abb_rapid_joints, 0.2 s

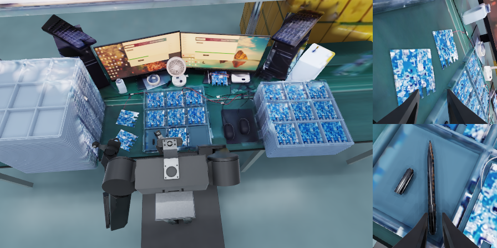R joints -27 8 87 -104 -13 -62 72, 292 78 32, 50 26 -83, 46 -89 1, 18. L joints -19 -16 18 134 62 54 -45, 292 344 122, 79 2 -61, 55 -44 71, 35. Camera -198 -47 1250, 46 -2 -89, -7 -100 -1
T_ROB_R: MoveAbsJ [-27.1,7.8,87.5,-104.5,-13.1,-62.3,71.8], vmax, fine, tool0;
T_ROB_R: g_MoveTo 17.7;
T_ROB_L: MoveAbsJ [-19.3,-15.7,17.9,134.2,62.3,53.8,-44.8], vmax, fine, tool0;
T_ROB_L: g_MoveTo 34.7;

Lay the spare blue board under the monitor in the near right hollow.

T_ROB_R: MoveAbsJ [-32.1,10.3,87.1,-111.6,-11.2,-62.4,78.0], vmax, fine, tool0;
T_ROB_R: g_MoveTo 22.7;
T_ROB_L: g_MoveTo 34.4;
